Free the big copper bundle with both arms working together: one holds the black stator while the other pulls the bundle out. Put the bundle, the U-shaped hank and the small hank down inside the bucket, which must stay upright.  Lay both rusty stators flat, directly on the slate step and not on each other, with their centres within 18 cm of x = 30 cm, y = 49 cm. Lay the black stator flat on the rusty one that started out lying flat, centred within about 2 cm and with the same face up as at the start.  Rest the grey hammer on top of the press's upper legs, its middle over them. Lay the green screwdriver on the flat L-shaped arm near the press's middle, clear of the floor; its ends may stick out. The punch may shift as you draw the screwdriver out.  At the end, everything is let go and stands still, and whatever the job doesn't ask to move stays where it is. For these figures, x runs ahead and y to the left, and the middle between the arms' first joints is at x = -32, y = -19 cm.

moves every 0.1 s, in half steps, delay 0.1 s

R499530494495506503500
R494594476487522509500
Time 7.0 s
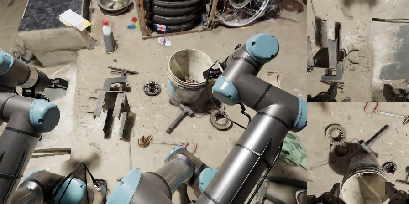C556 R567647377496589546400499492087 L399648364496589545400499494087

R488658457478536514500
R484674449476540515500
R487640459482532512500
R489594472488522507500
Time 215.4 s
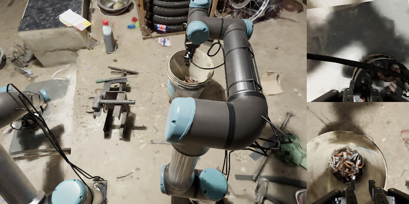C556 R546670422500600500456500410029 L306765389500600500401500513026

L502472499500500500521
L502448499500500500506
L504406495
L508370494
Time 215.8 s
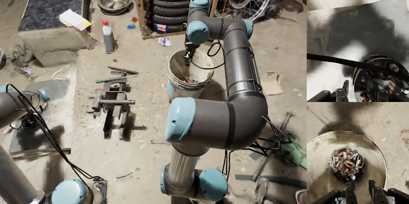C556 R546670422500600500456500410029 L307763389500600499401500513047

L515342485
L523328476
L531322470
L527362474
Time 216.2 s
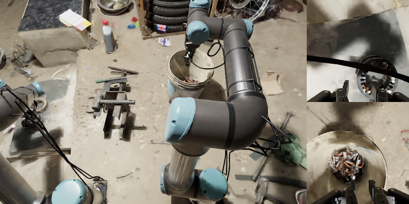C556 R546670422500600500456500410029 L308745387500600500401500513047

L530364472
L529378473
L527382474
L522412481
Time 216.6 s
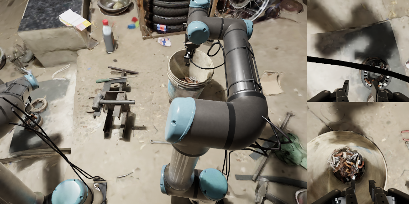C556 R546670422500600500456500410029 L311728384500600500401500513047

L514440488
L509466495
L504482498
L503492501
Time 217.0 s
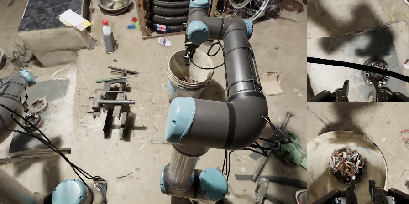C556 R546670422500600500456500410029 L313720382500600499401500513047

L501496502
hold
hold
hold
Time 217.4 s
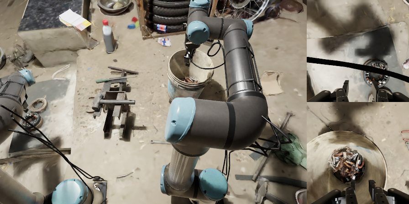C556 R546670422500600500456500410029 L313719381500600499401500513047

hold
hold
hold
hold
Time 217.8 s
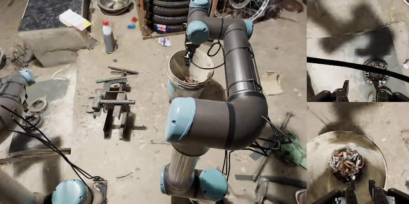C556 R546670422500600500456500410029 L313719382500600500401500513047

hold
hold
hold
hold
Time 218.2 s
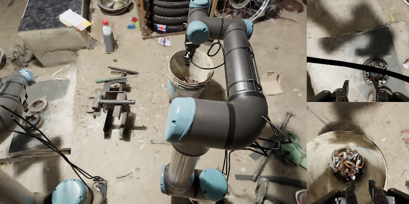C556 R546670422500600500456500410029 L313719382500600500401500513047

hold
hold
hold
hold
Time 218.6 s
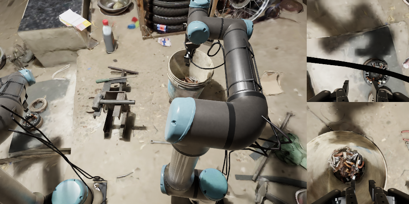C556 R546670422500600500456500410029 L313719382500600500401500513047

done
